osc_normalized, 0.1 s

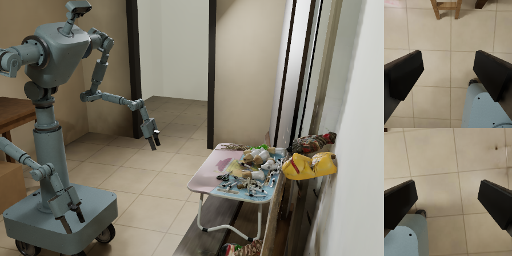R 443 -397 -204, 35 1 -94, -2 -100 -2, 88. L 458 424 -108, 30 5 -95, 11 -99 -1, 70. Base. Camera 1537 -1611 855, -35 87 -34, 93 37 0

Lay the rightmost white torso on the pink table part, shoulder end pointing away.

[0.000, 0.000, 0.000, 0.000, 0.000, 0.000, -0.99, 0.098, 0.015, 0.101, 0.001, 0.004, 0.031, -0.56, 0.000, 0.000, 0.000]
